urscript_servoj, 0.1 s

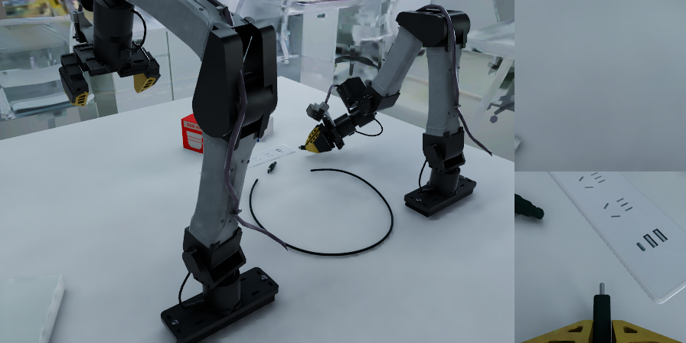R joints -2 102 35 17 -44 -44, 351 -203 36, 47 69 -55, 84 -55 4, 7. L joints 14 77 99 -84 7 11, 273 354 326, 48 -1 -88, 2 -100 2, 94. Camera -492 598 589, 71 -52 -48, -59 -81 0
servoj([-0.0339, 1.7833, 0.6027, 0.2928, -0.7718, -0.7598]) # right
rq_move(236) # right
servoj([0.2390, 1.3385, 1.7235, -1.4707, 0.1299, 0.1843]) # left
rq_move(0) # left

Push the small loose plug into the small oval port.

servoj([-0.0076, 1.7236, 0.6172, 0.2686, -0.7047, -0.5594]) # right
rq_move(255) # right
